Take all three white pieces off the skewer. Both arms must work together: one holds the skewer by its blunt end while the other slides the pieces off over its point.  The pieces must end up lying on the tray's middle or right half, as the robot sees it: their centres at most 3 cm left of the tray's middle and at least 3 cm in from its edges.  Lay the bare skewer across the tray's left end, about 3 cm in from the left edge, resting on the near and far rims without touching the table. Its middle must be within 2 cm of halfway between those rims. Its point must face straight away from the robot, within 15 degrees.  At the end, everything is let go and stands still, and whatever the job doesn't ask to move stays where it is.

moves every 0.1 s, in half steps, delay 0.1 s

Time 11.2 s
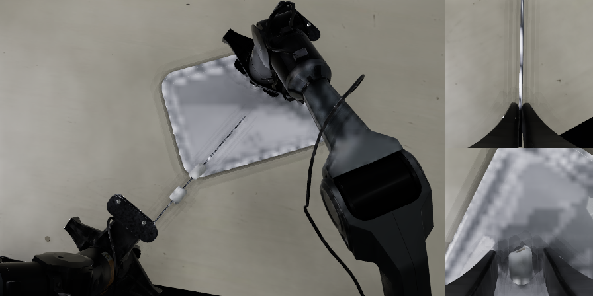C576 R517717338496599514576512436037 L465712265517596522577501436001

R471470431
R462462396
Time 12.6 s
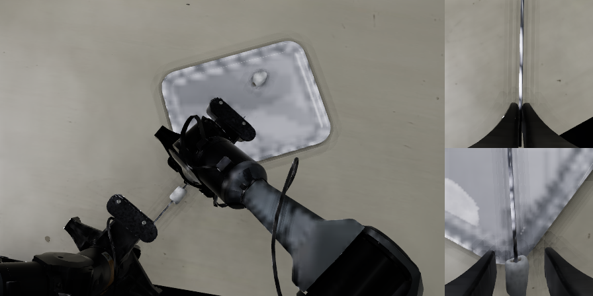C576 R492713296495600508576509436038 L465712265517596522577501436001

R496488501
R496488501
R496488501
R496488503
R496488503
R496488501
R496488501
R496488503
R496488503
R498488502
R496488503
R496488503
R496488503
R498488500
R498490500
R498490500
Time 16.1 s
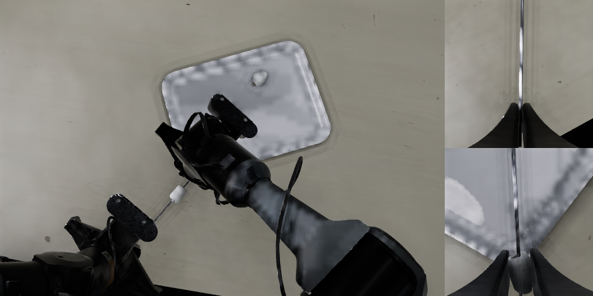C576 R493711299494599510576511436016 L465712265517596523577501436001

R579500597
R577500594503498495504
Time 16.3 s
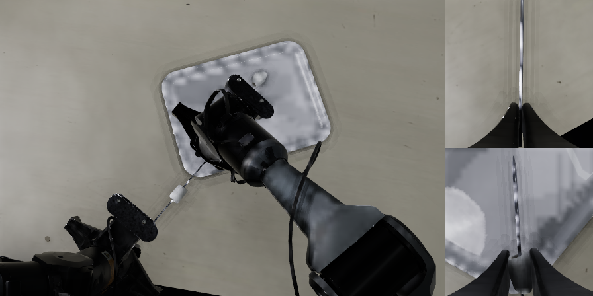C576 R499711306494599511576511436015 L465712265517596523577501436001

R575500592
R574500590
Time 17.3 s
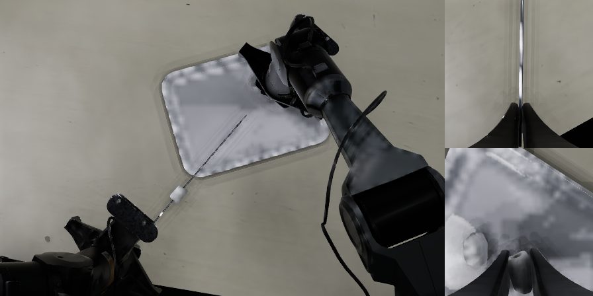C576 R524714330498599513576510436015 L465712265517596523577502436001

R512514498
R507502503500500502525
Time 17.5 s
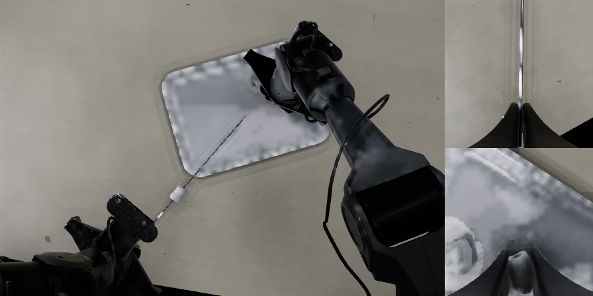C576 R525717329498599513576510436015 L465712265517596523577502436001

R505498503500500502525
R493486491500500500516
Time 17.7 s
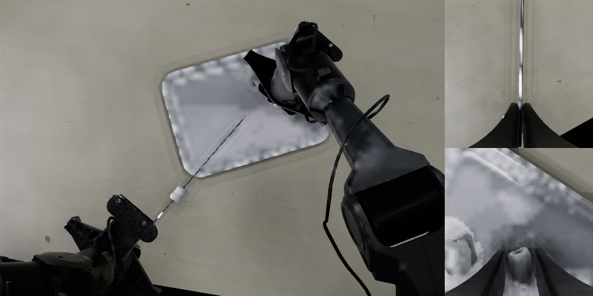C576 R525717329498599513577510437030 L465712265517596523577502436001

R481474481
R443470458498500502500
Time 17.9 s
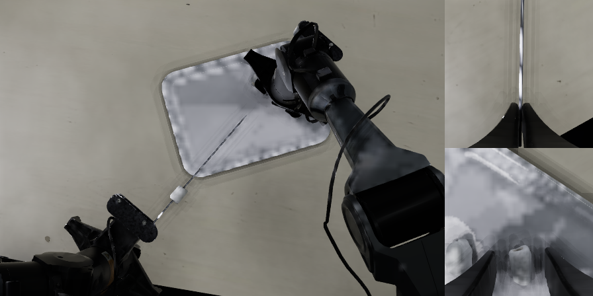C576 R525716329498599514577511437039 L465712265517596523577502436001

R410472441494500503500
R392484417492500503500
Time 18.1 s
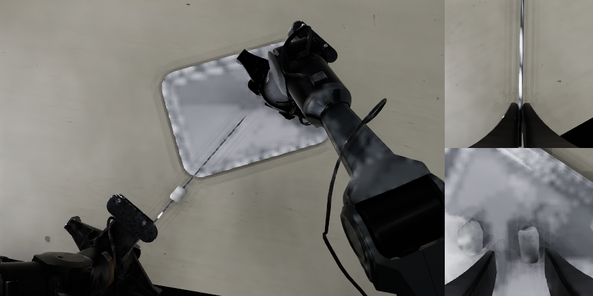C576 R520713327497599515577512437039 L465712265517596523577502436001

R392492403492500503500
R401498394492502503500
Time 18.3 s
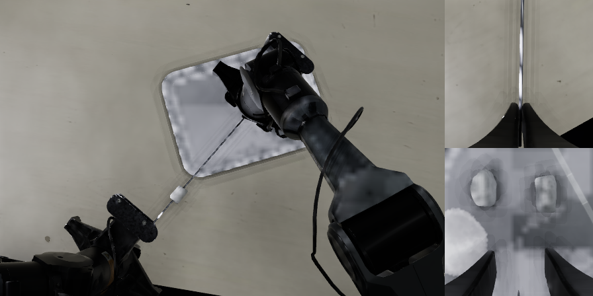C576 R511711320496599513577512438039 L465712265517596523577502436001

R406504389494502503500
R412506388494502503500
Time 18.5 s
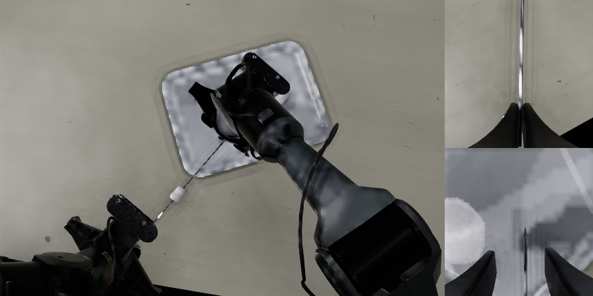C576 R502711311496599512578510438039 L465712265517596523577502436001

R410506388495502505500
R421504403497502505500
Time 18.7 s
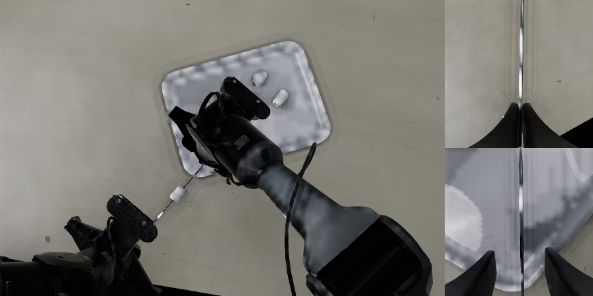C576 R495711301496599510578510438039 L465712265517596523577502436001

R428504414497504505500
R450504439497504505500
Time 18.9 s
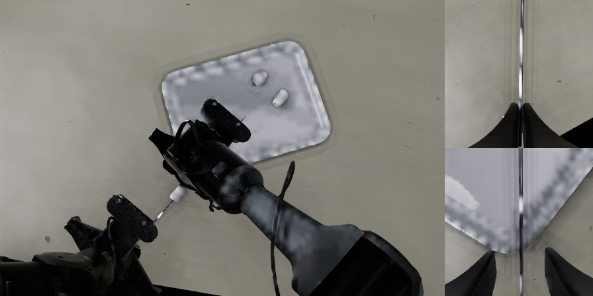C576 R489712293495599510578510438039 L465712265517596523577502436001

R467504458
R485502480
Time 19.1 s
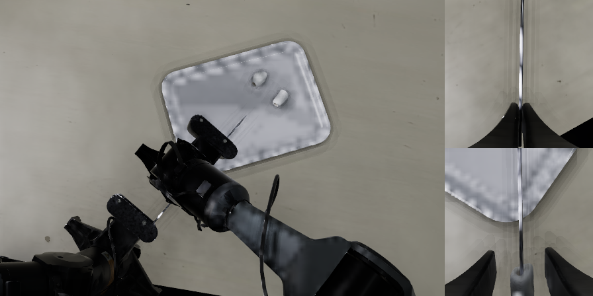C576 R484712288494599509578510438039 L465712265517596523577502436001

R493502491
R497500496
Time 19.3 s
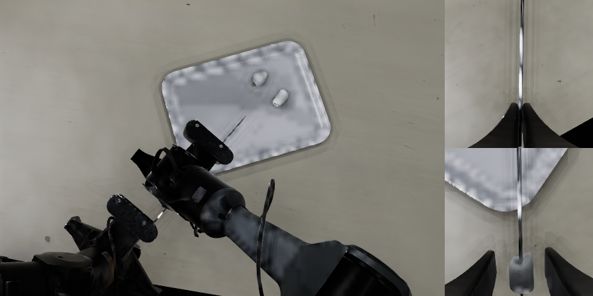C576 R483712287494599509578510438039 L465712265517596523577502436001

R497500496
R497500496
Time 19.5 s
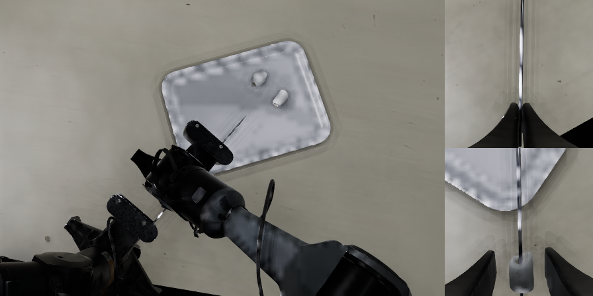C576 R483712287494599509577510438039 L465712265517596523577502436001

R497500496
R497500496
R497500496
R497502496
R497502496
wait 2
R498500498498502500470
R497500496498502500470
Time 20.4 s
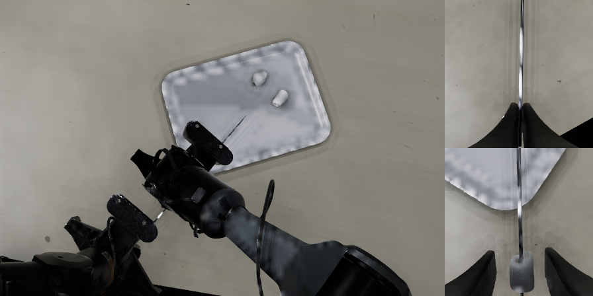C576 R483712287494599509577510437033 L465712265517596523577502436001

R500500498500502500483
R500500502500502500493
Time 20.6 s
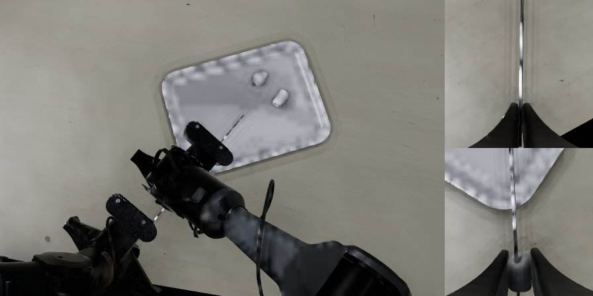C576 R483712287494599509577510437016 L465712265516596523577502436001

R510498513500502500494
R520498523500500500494
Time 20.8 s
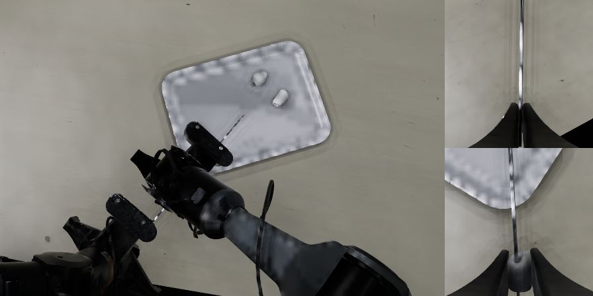C576 R483712286494599509577510437016 L465712265516596523577502436001

R542498550
R559496572502500498490
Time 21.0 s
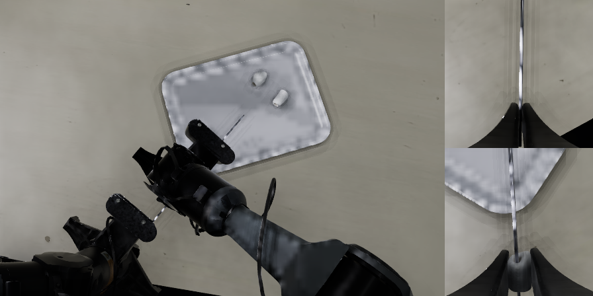C576 R484712288494599509576510436016 L465712265516596523577502436001

R572496586
R576498590504500497490
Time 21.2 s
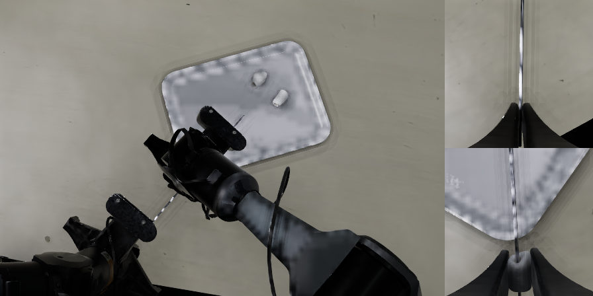C576 R489711294494599510576511436016 L465712265516596523577502436001

R577498594
R577500594504500497490
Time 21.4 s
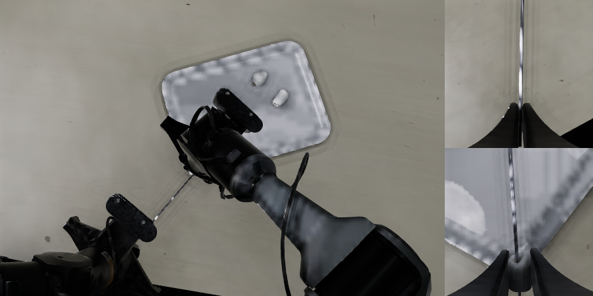C576 R495711301494599511576511436016 L465712265516596523577502436001

R577500594
R577502592501498496490
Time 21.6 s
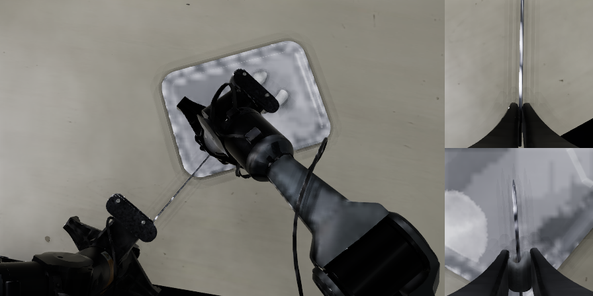C576 R501711309494599512576512436016 L465712265516596523577502436001

R573502584
R568502575
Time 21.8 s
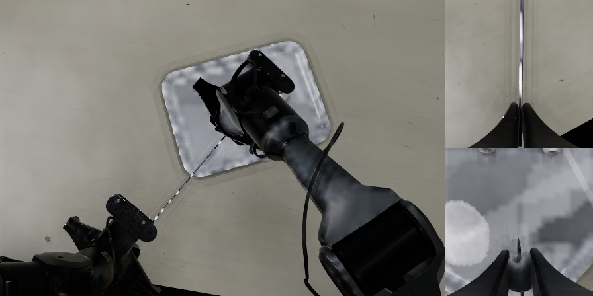C576 R506710316495599513576513436016 L465712265516596523577502436001

R550504553499498496490
R536506535
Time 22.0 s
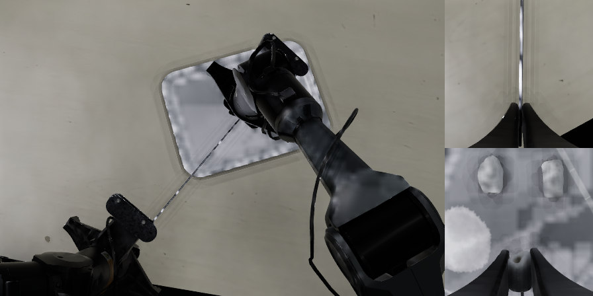C576 R511710322495599514576513436016 L465712265516596523577502436001

R519522517
R513538508
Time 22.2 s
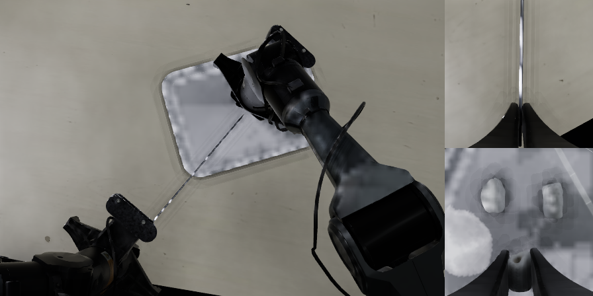C576 R513710325495599514576513436016 L465712265516596523577502436001

R511542504
R509538503
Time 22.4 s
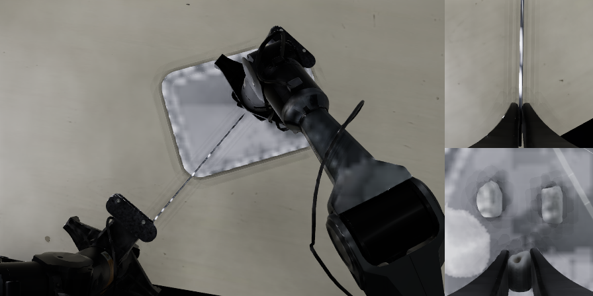C576 R514713325496599513576512436016 L465712265516596523577502436001

R509528503
R509518503
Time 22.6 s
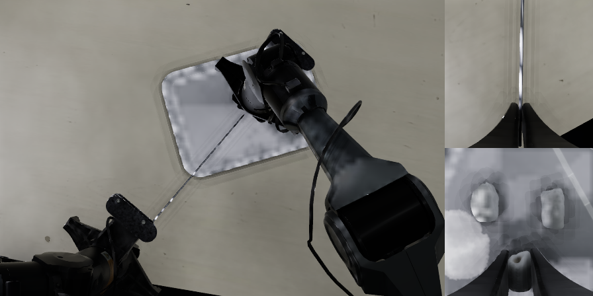C576 R514715325496599513576512436016 L465712265516596523577502436001

R509512503498500498524
R508510501498500498524
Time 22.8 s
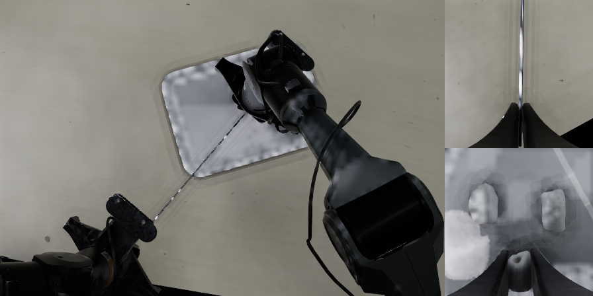C576 R514715325496599513576512436018 L465712265516596523577502436001

R508486501498500498518
R508462501
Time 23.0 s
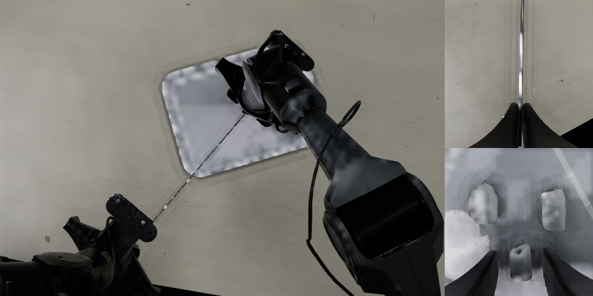C576 R514716325496599513576512436037 L465712265516596523577502436001

R526426482502500500509
R543394463506500501509
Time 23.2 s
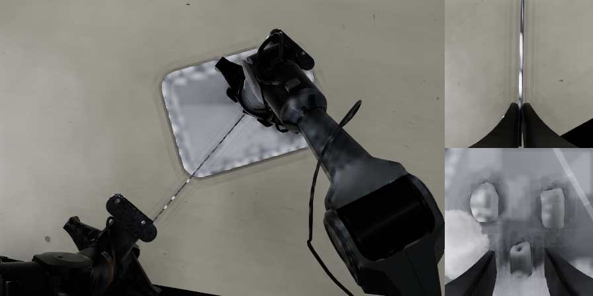C576 R514713324496599513576512436040 L465712265516596523577502436001

R561394446510500502515
R569406437509500503511
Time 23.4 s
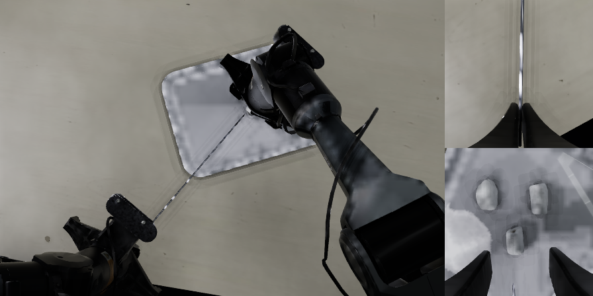C576 R516703321494599516576515436049 L465712265516596523577502436001

R559438447506500501509
R545458461
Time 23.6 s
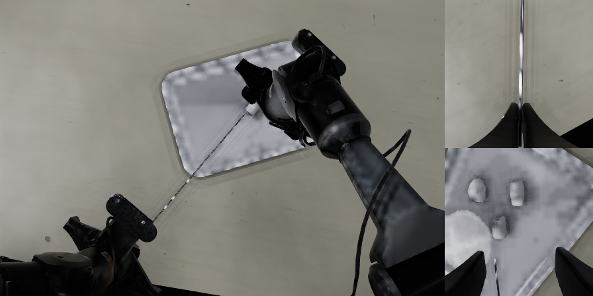C576 R522696316494598519575517436057 L465712265516596523577502436001

R525480478
R515492490
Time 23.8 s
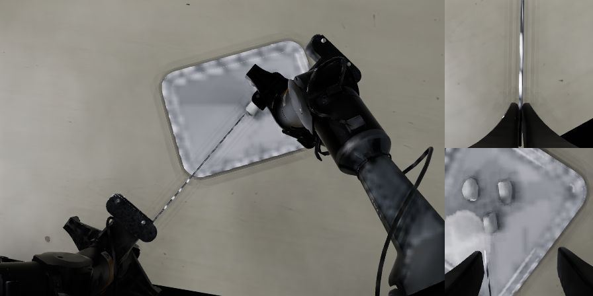C576 R524692313493598520575518437059 L465712265516596523577502436001

R510500497
R510502499
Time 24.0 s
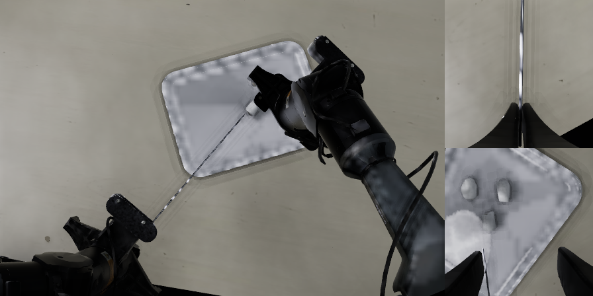C576 R525692313493598521575519437059 L465712265516596523577502436001

R510502499
R510502499
R510502497
R510502497
R508502497
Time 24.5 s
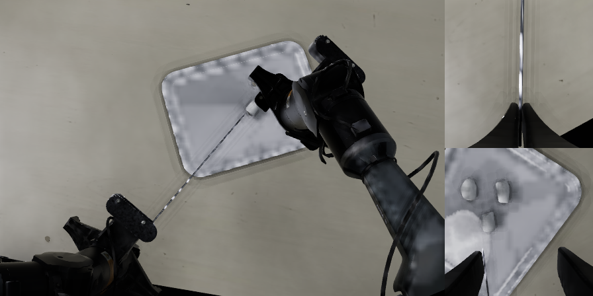C576 R525692313493598520575518437059 L465712265516596523577502436001

R506500499
R506500499
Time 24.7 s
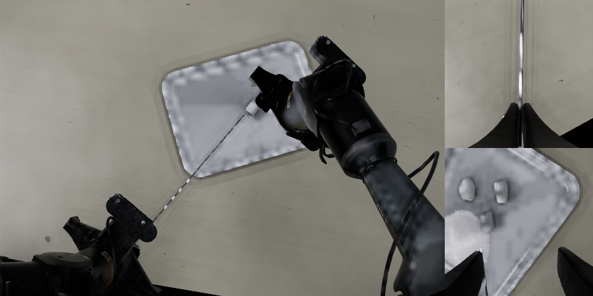C576 R525692313493598520575518437059 L465712265516596523577502436001

R504500499
hold
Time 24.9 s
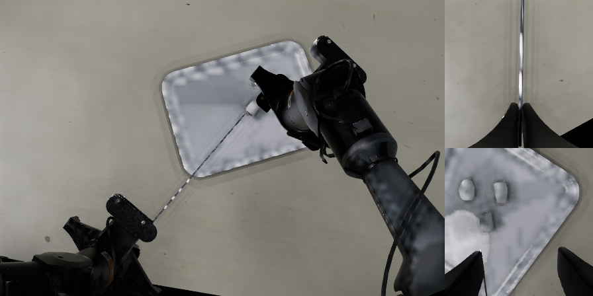C576 R526692313494598520575518437059 L465712265516596523577502436001

hold
L505500505500494500499
L511502508500490500499
L528500522500476500499
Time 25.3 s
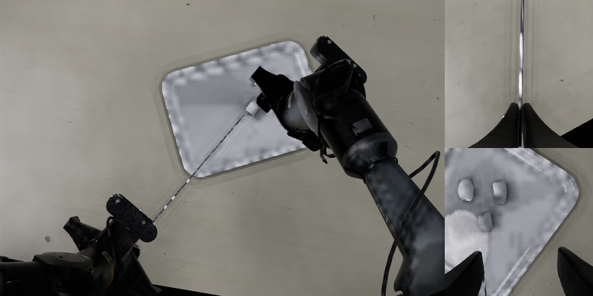C576 R526692313494598520575518437059 L465712265516596523577502437001

L542500534500464498499
L552498549500452498499
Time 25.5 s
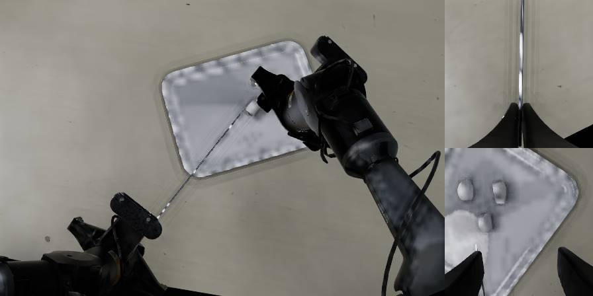C576 R526692313494598520575518437060 L467713266514596523581502441001

L553498555502448500499
L553500557502444502499
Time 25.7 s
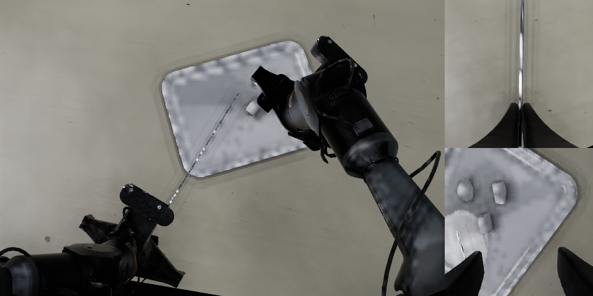C576 R526692313494598520575518437060 L473713270513596524588501452001

L551500557500444502499
L547500558501444504499
